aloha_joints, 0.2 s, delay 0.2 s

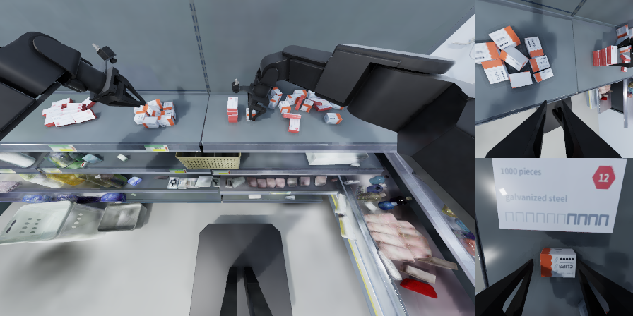R joints -76 12 86 -45 -68 56 60, 666 -36 28, -2 26 -97, 100 1 -2, 68. L joints 49 -62 -42 98 94 21 -73, 578 331 139, 32 -42 -85, -14 -91 39, 24. Torso joints 17. Base. Camera 216 24 410, 51 0 -86, 0 -100 0
[0.860, -1.089, -0.738, 1.712, 1.639, 0.366, -1.269, 0.24, -1.323, 0.214, 1.502, -0.791, -1.185, 0.981, 1.053, 0.68, 0.017, 0.000, 0.000, 0.000]

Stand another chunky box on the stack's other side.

[0.860, -1.089, -0.738, 1.712, 1.639, 0.366, -1.269, 0.24, -1.329, 0.380, 1.434, -1.053, -1.269, 0.500, 1.149, 0.69, 0.017, 0.000, 0.000, 0.003]
